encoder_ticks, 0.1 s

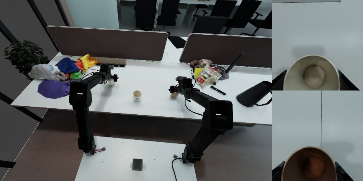R joints 3 101 65 -8 0 1, 479 -286 91, 70 3 -71, 3 -100 -1, 74. L joints -2 118 90 -16 -1 1, 562 290 85, 69 -2 -72, -3 -100 0, 73. Camera -118 20 782, 62 3 -78, 8 -100 2
2084,3197,2791,1960,2045,2054,74,2020,3388,3072,1867,2039,2055,73

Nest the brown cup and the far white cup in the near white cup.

2084,3198,2791,1962,2045,2054,70,2020,3388,3072,1868,2039,2055,68
